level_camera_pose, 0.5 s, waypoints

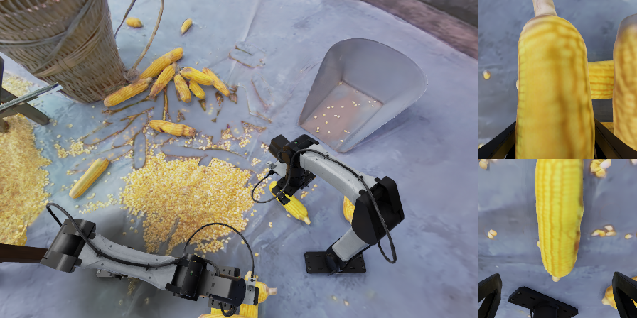R 197 817 331, 11 99 -13, 75 0 66, 97. L 4 824 32, 46 89 -5, -13 1 -99, 58. Camera 930, 1 87 50, 100 -1 0
R549704333511599487575500566097 L501706258546589495487501401058

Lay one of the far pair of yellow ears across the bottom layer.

R549705333512598487575500566097 L501709258548588496490502401017
